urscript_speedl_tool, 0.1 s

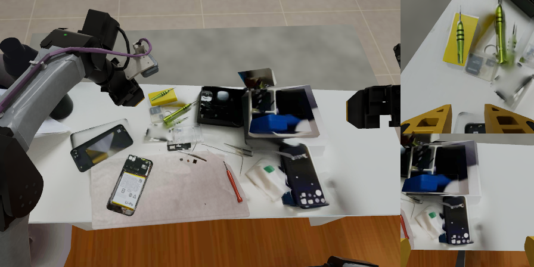R 335 411 252, -2 88 47, 100 0 5, 93. L -142 610 408, 35 91 22, 58 -2 -82, 24. Camera 719, 4 90 44, 100 -4 0

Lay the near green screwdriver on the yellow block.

speedl(in_tool([0.000, 0.000, 0.000, 0.00, 0.00, 0.00]), a=5) # right
rq_move(0) # right
speedl(in_tool([0.000, 0.000, 0.000, 0.00, 0.00, 0.00]), a=5) # left
rq_move(189) # left
